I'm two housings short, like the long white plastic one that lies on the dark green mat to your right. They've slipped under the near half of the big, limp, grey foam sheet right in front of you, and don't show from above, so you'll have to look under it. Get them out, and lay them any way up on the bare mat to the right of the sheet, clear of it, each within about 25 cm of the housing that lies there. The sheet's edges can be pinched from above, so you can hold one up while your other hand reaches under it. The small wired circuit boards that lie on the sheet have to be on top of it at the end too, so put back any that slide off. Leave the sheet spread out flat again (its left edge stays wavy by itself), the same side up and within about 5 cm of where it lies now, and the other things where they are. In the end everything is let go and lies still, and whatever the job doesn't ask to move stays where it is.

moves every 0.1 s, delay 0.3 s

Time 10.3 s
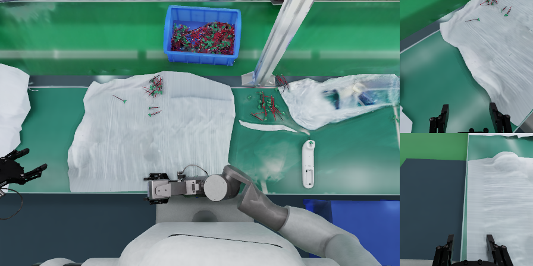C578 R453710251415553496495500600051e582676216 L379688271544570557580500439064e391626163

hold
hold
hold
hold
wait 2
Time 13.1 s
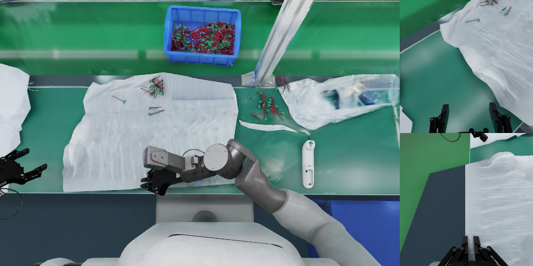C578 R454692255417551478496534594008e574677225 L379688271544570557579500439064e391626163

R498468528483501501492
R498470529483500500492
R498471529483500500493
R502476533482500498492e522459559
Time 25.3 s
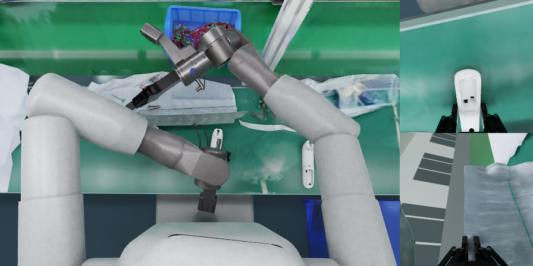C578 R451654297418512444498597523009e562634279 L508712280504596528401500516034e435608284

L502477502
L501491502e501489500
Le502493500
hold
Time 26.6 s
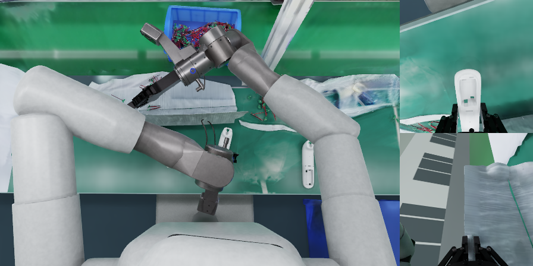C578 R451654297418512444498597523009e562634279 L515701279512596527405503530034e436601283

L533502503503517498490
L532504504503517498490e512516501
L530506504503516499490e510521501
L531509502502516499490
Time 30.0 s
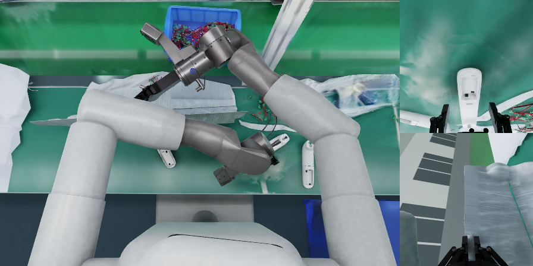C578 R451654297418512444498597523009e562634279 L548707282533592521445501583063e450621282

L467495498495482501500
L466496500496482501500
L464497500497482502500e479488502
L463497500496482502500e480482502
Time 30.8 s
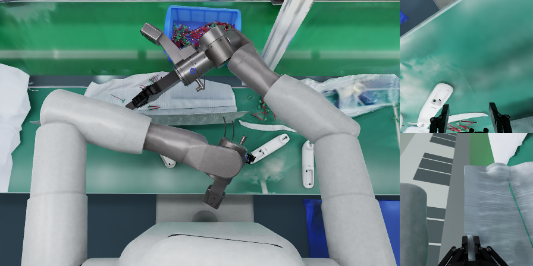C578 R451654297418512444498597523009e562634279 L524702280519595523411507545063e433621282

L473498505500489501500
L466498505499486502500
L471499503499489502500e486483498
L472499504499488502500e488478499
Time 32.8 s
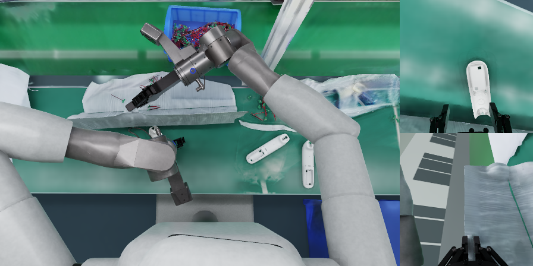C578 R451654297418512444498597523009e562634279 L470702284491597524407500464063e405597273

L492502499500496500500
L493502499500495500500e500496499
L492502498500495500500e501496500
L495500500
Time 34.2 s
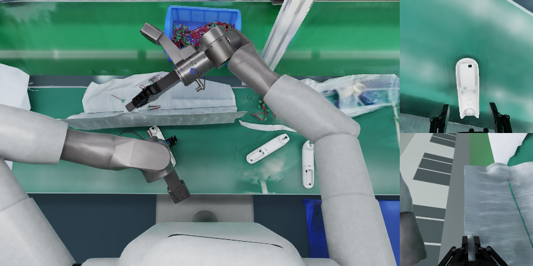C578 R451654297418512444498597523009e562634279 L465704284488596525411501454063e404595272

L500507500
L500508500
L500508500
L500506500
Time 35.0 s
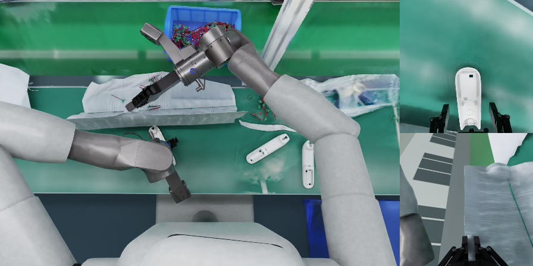C578 R451654297418512444498597523009e562634279 L465709284488596525411501454063e406599273

L500506500e500510501
L500503499e499508500
hold
hold
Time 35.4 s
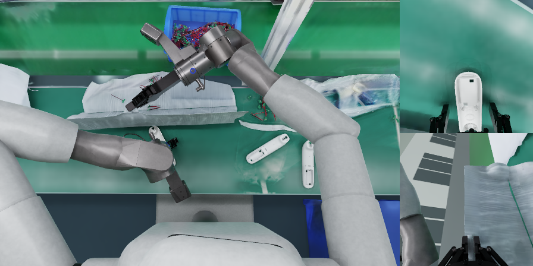C578 R451654297418512444498597523009e562634279 L465711284488596525411501454063e406600274

hold
hold
L499501500500499501460
L499501500500499501460
L502501501500501500460
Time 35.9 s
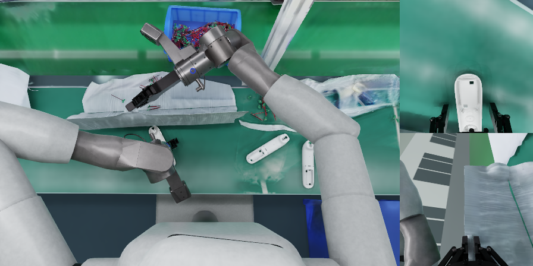C578 R451654297418512444498597523009e562634279 L465712284488596525411501454063e406601274

L502501500500501500466
L502501500500501500466
L501501500500500500467
L500487500
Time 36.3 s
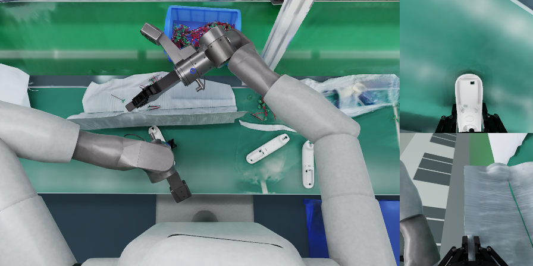C578 R451654297418512444498597523009e562634279 L465712284487596525411500454034e406602274

L500473500
L501477502
L502490503
L500498500
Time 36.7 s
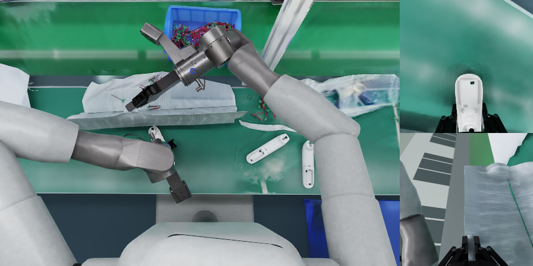C578 R451654297418512444498597523009e562634279 L465711283486596524411499454034e406601274

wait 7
L508496500500505498490
L515492499499510497490
L526490499499513497490
L533490498499514496490
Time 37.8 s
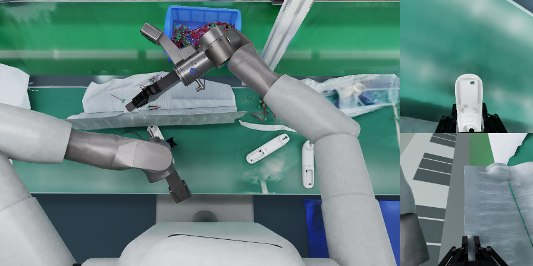C578 R451654297418512444498597523009e562634279 L466705284487596525411500455034e405597272

L531492499500512497490
L531494498500512497490
L535495496500514497490
L534496496500513497490
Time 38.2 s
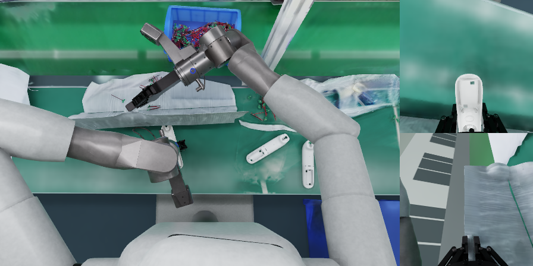C578 R451654297418512444498597523009e562634279 L476701283496597524404503471034e408595274

L534497495501513497490
L536498495501513497490e525497508
L534498494500512497490e524497507
L534498495501513497490
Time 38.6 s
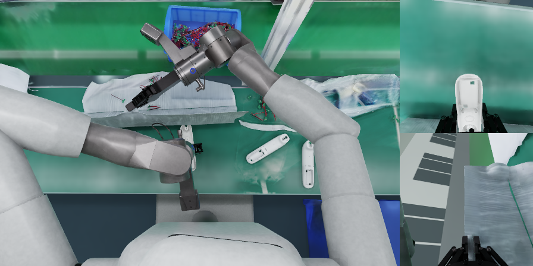C578 R451654297418512444498597523009e562634279 L489699282504597525401507489034e415595277

L536498494502514497490
L533499494501513498490
L533500492501513498490
L535500492502514497490
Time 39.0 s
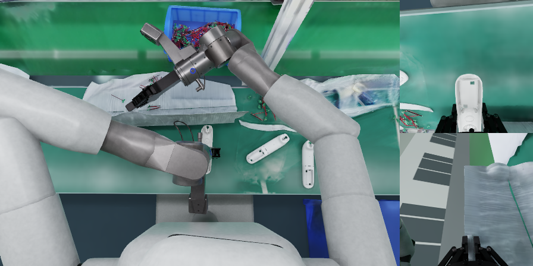C578 R451654297418512444498597523009e562634279 L502698280512596525401511508034e424594280

L529500492502513497490e516510503
L529501492502513498490e516512503
L533503490502515498490
L527502492501512499490
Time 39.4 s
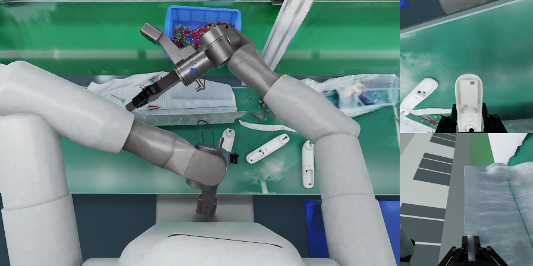C578 R451654297418512444498597523009e562634279 L516698277520595524405513527034e433595282

L526503491502512499490
L532503489503516498490e519516501
L523503491502512499490e510519502
L521504491501511499490
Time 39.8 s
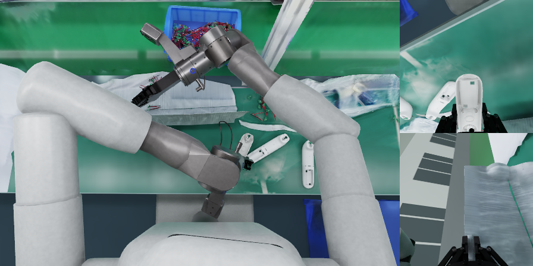C578 R451654297418512444498597523009e562634279 L527698274526594523412514545034e440598283

L528505488503516499490
L530507486504519500490
L527509487505519500490e518522498
L523510489505518501490e513528499
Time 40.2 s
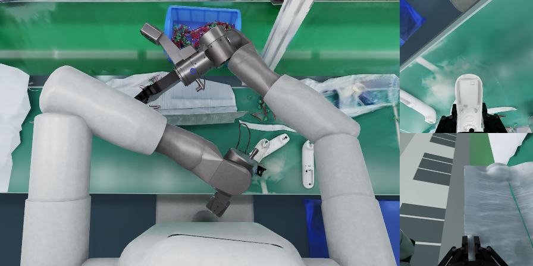C578 R451654297418512444498597523009e562634279 L537699271532592521423513563034e446603284

L521510485503517501490
L514506490501511500490
L509508494502510501490e504519498
L509511495504512502490e503524498
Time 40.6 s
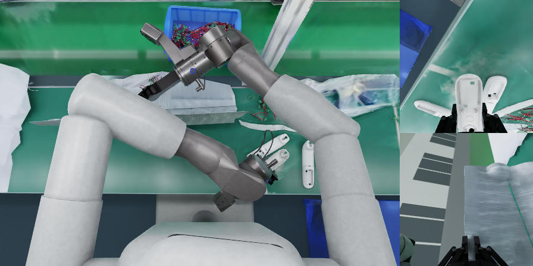C578 R451654297418512444498597523009e562634279 L548702267537591518443507582034e453609283

L509510491502510501490
L506509494500507500490
L501510498500504501490e497520498
L499510500e494526498
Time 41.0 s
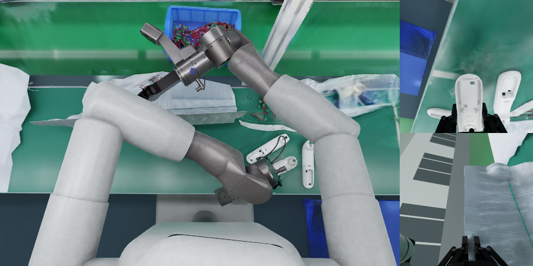C578 R451654297418512444498597523009e562634279 L553705264538591516458502590034e457614282

L501509497499501500490
L501508498500502500490
L500509499500502501490e496518497
L500508499500502501490e495522496
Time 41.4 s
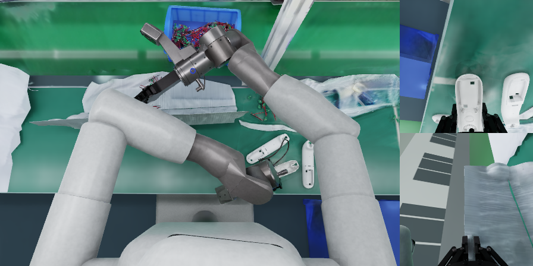C578 R451654297418512444498597523009e562634279 L554708263538591515463501593034e457620282

L500504499
L500502499
L499502499
L499502499
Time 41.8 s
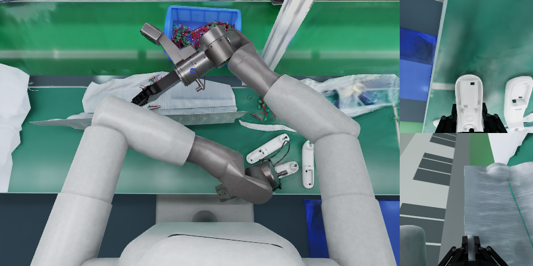C578 R451654297418512444498597523009e562634279 L554710263538591514466500594034e456626280

L499502499
L500502499
L500502499
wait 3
L499501499500500500519
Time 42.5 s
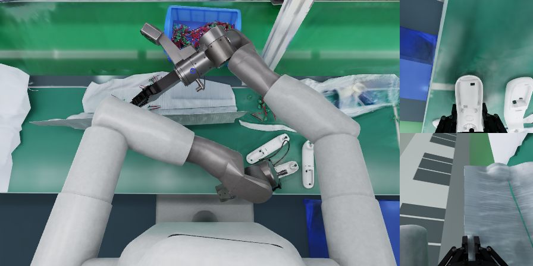C578 R451654297418512444498597523009e562634279 L554710263538591514465500594034e455627280

L499501499500500500519
L499500499500500500516
hold
hold
hold
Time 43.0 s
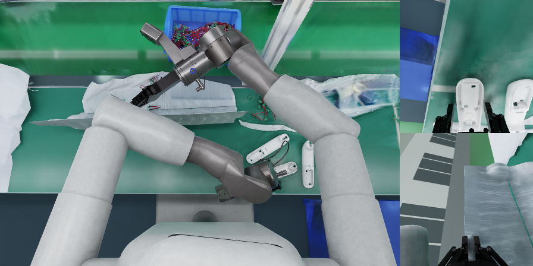C578 R451654297418512444498597523009e562634279 L554711263538591514465501594050e455627280

hold
L499487502499502499500
L498474502498504498500
L495466504497506497500
Re504488504 L492464504496507497500e474495505
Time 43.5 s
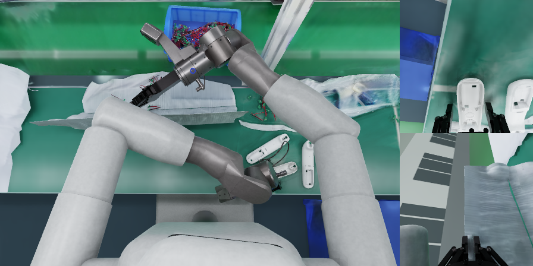C578 R451654297418512444498597523009e562633279 L554710262539591513466501594051e454626281

Re504484505 L490463505496507496500e472496504
R503503501 L495475501496504496500
L492475504497503497500
L488470505496504497500
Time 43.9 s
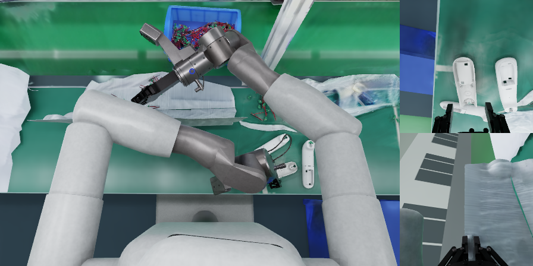C578 R451654297418511444498597523009e562632280 L551697263543590505475507596051e447622282

Re502484505 L487465508497504497500
Re502482505 L491476506498503498500
R501502500 L490476506498502497500
L486472507497502497500e477477500
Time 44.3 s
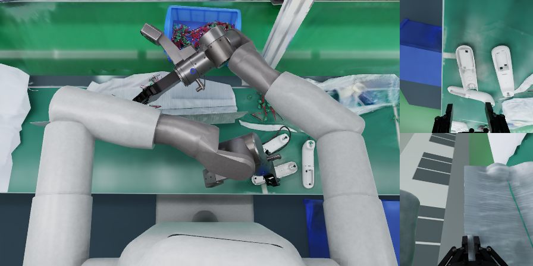C578 R451654297418511444498597523008e563630280 L547686264547588497480513597051e438618283

L484467510497502497500e475472499
Re500486504 L488477509
Re500484504 L487479509499501498500
R501502500 L484474507497502497500
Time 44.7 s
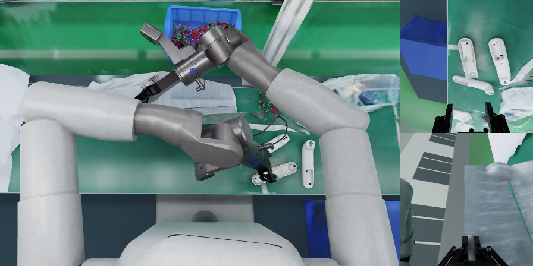C578 R452654297418512444499597523008e563626282 L542675266551586491485519597051e430612283

L481469512497501496500e472476492
L487478509498500497500e481474493
L485481512500499498500
Re499489503 L481478510498500497500
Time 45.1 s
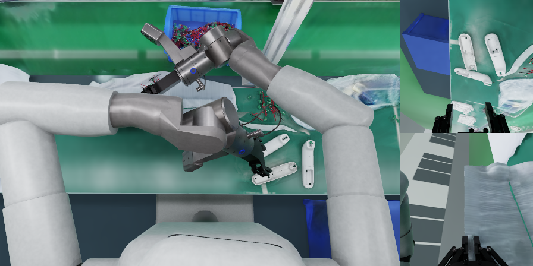C578 R452654297418512444499597523008e563623282 L537665268554583487488523597051e422607281

Re499488503 L478472513498499497500
L485480510e482480489
L485481510499499497500e481478488
L479479513499499497500
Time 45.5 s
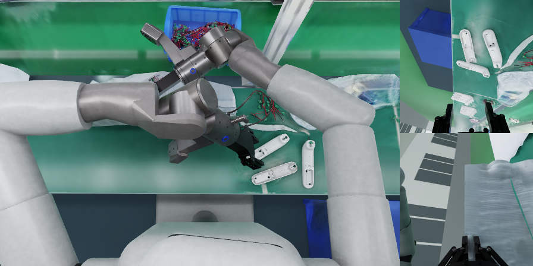C578 R452654297418511444498597523008e562622283 L530656272557581485489526596051e413600277

L475476517499497497500
L484483511499498498500
Re499492502 L484483511499498497500e483488486
Re499492502 L479480513498497496500e480486482
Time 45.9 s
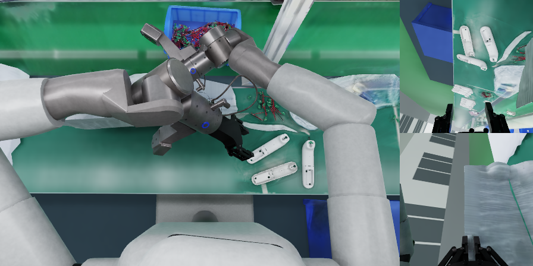C578 R452654297418512444499597523008e562621283 L522647276561578484488529595051e405594272

L474477520499496497500
L482485514500497498500
R499501496502500500492 L482485514500496497500
R499503492505500500492 L477482514499496496500e482494481
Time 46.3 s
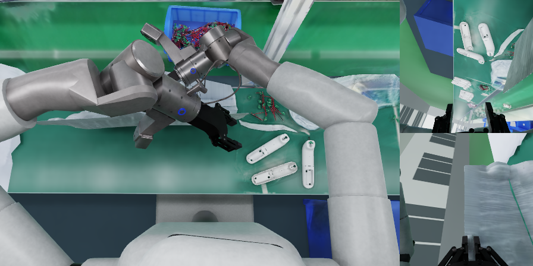C578 R452654297418512444499597523008e562619283 L514640280565574484487531594051e397591265

R500503490505501500492 L474479518499495496500e482492479
R501501494503501500492 L482486515500496498500
R501503489506500501492 L481487515500496497500
R499507484510500501492 L476485516499496497500
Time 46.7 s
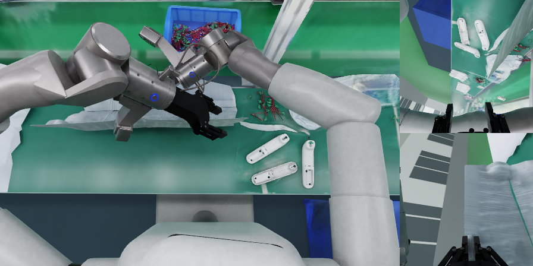C578 R451655295418515445499596527008e564618283 L506633285569571486485533593051e391590259

R500509479511500500492 L472482521499494496500
R501505485507500499492 L481487514500495497500
R501506486507500500492 L480488515500495497500e490496485
R500509484510500500492 L476486517500495496500e490496483
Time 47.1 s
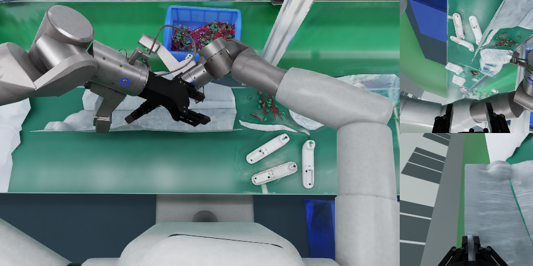C578 R451657290417519447498593538009e569618283 L497626290573568490481534592051e386589252

R501511479511499500492 L471484522500493496500
R501508485507499500492 L480489515500495497500
R501510486507500499492 L480490515500494497500
R501513484510501499492 L475489518500493496500
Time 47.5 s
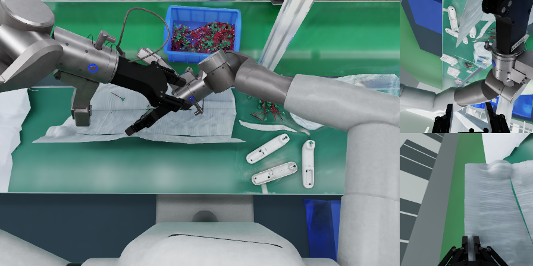C578 R450660283417526450497587549009e574617282 L488621296577564495477535591051e382589246

R501513479510500500492 L470487522501492495500
R501510485506499500492 L479491515500495497500
R501511485507499500493 L479491515501494496500
R501515485510500499492 L475490519501493495500
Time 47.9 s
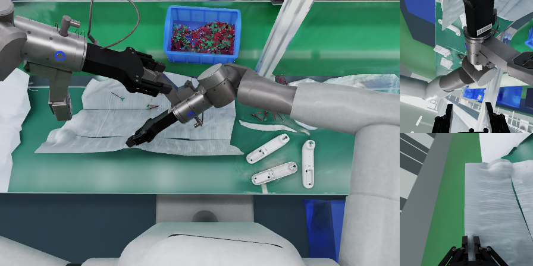C578 R450664277417532454497580561009e577617281 L479616302580560502472535589051e379591241

R501516480510500499492 L470488523501491495500
R502512486506500500492e507508496 L480492516501494497500
R502512485506500500492e506509496 L479493515501494496500
R500515486509500500492 L474491518501492495500
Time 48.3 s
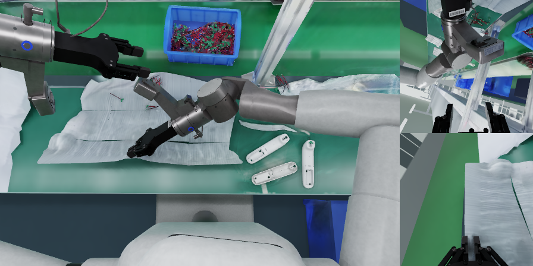C578 R450668271417537459496571571009e579617281 L469612308583555510466536587051e376594237

R500517481510499500492 L469491523502490494500
R502513486506500499492 L479494516501494496500
R502518483509500499492 L479495516501493496500
R501526481515500500493 L475493519502491495500
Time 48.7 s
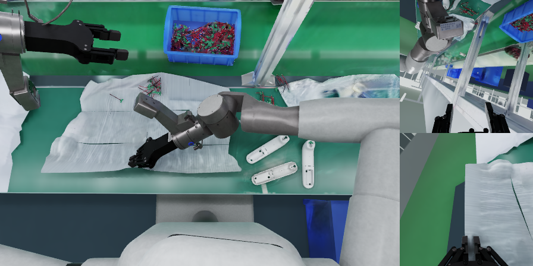C578 R450673266416541464496561579008e581620280 L460608315585549520460536584051e374596233

R501532475516499500493 L477494517502492496500
R501534476515499499492e497519496 L484496512501494497500
R501535477515499499492e495521496 L488496510501495497500
R501536479515499499493 L487496510501495497500
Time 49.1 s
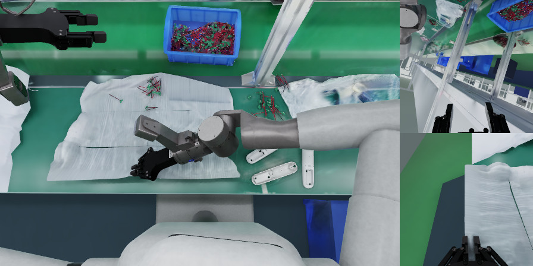C578 R450681261416547473496545589008e581622279 L451605321585543530453536581051e373598230

R502524484508499499493 L492498506501497498500
R502521487506499499493 L494499505501498499500
R501522492509500500493 L494498505501498499500
R502525489508499499493 L493498505500497499500
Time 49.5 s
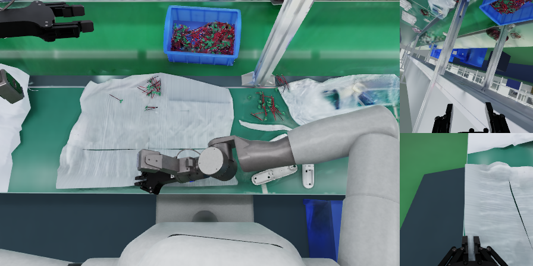C578 R450694255416551484496523597008e579629278 L446604325585539536450536578051e372599228

R502519491506499499492 L494499504500497499500
R502515494505499499493e498511496 L496499503
R502514495504499499492e499511496 L497499503501498499500
R502513496503500500493 L497498503
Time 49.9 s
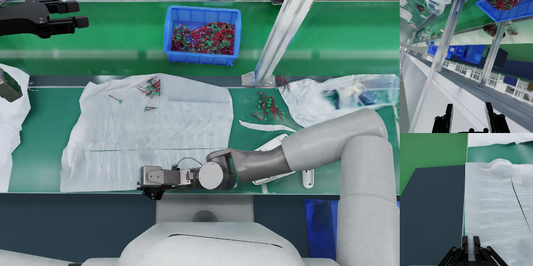C578 R450701252415552491496511599008e577633277 L444603326584538539448536577051e372599227

R502512497503500500493 L497500501
R502511496502500499493 L498500501500499499500
R502510496502500499493 L497499502
R503510496503499499493 L498500502
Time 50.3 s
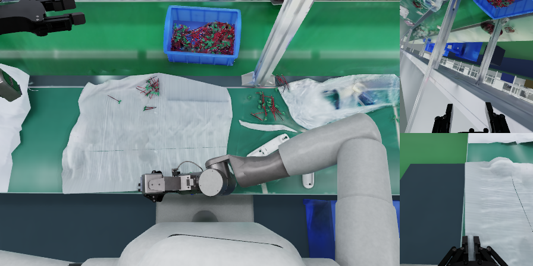C578 R450705252415552494495504600008e576636276 L443602327583536541446536577051e372600226

R503510496 L498499502500499499500
R502507497
R502504497
R502503497
